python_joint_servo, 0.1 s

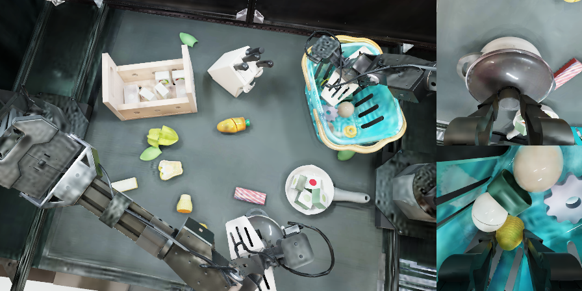R joints -44 4 44 -19 24 5, 260 -242 30, 33 12 -94, -82 53 -22, 30. L joints -23 44 -35 21 68 -60, -176 -101 85, 21 -35 -91, 86 50 1, 26. Camera -128 -4 720, 24 4 -97, 17 -99 0
right.servo_j([-0.775, 0.062, 0.776, -0.339, 0.419, 0.079])
right.gripper.move(0.030)
left.servo_j([-0.406, 0.766, -0.613, 0.364, 1.187, -1.045])
left.gripper.move(0.026)

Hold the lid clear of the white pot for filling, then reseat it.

right.servo_j([-0.759, 0.054, 0.773, -0.344, 0.427, 0.087])
right.gripper.move(0.000)
left.servo_j([-0.409, 0.752, -0.619, 0.369, 1.194, -1.047])
left.gripper.move(0.000)
